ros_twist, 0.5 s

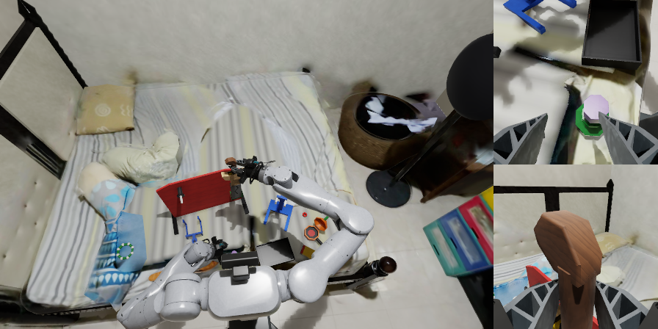R 515 7 583, 54 82 -21, 83 -55 0, 23. L 256 76 162, 23 -54 -81, -95 -31 -7, 45. Camera -106 -20 1524, 55 -4 -84, -10 -99 -2

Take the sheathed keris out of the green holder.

right_twist: {linear: {x: -0.114, y: -0.003, z: -0.063}, angular: {x: 0.03, y: 0.06, z: -0.09}}
right_gripper: {position: 0.000}
left_twist: {linear: {x: 0.071, y: 0.030, z: 0.047}, angular: {x: -0.26, y: -0.28, z: 0.27}}
left_gripper: {position: 0.045}
